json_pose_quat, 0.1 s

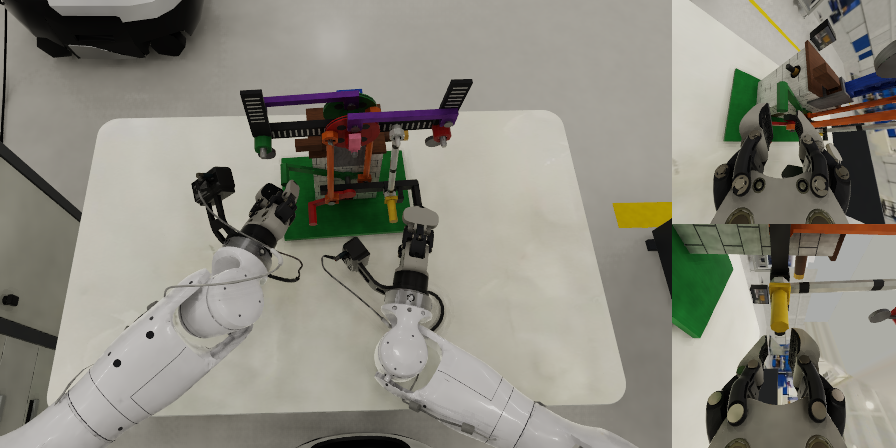R 527 -112 112, 97 -24 0, 0 -1 100, 27. L 562 113 165, 87 -35 -35, 1 -70 72, 30. Camera 186 53 897, 39 -2 -92, -6 -100 0
{"right": {"position": [0.527, -0.112, 0.112], "rotation": [0.552, 0.561, 0.433, 0.439], "gripper": 0.027}, "left": {"position": [0.562, 0.113, 0.165], "rotation": [0.334, 0.798, 0.200, 0.461], "gripper": 0.030}}

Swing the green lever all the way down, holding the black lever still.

{"right": {"position": [0.545, -0.111, 0.113], "rotation": [0.552, 0.561, 0.433, 0.440]}, "left": {"position": [0.580, 0.114, 0.164], "rotation": [0.332, 0.798, 0.199, 0.462], "gripper": 0.029}}
